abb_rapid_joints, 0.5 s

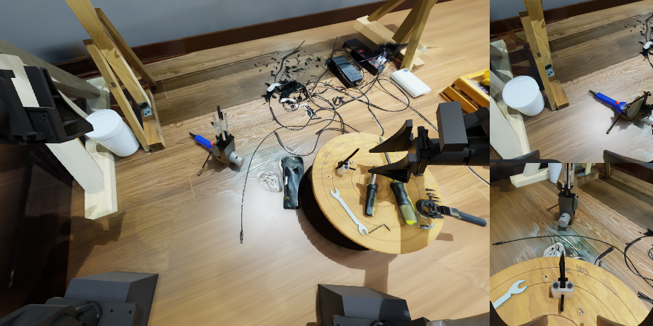R joints -24 120 89 -71 -57 -107, 380 -348 215, 24 81 -53, 96 -26 4, 58. L joints 1 72 71 -41 0 0, 335 316 373, 74 1 -67, 2 -100 0, 74. Camera 156 -19 635, 43 2 -90, 5 -100 0
T_ROB_R: MoveAbsJ [-24.0,119.9,88.7,-70.9,-57.3,-106.8], vmax, fine, tool0;
T_ROB_R: g_MoveTo 58.0;
T_ROB_L: MoveAbsJ [1.0,71.9,71.2,-41.2,-0.1,0.0], vmax, fine, tool0;
T_ROB_L: g_MoveTo 74.0;

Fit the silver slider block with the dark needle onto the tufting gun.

T_ROB_R: MoveAbsJ [-24.0,122.0,86.7,-70.8,-58.5,-107.3], vmax, fine, tool0;
T_ROB_R: g_MoveTo 57.7;
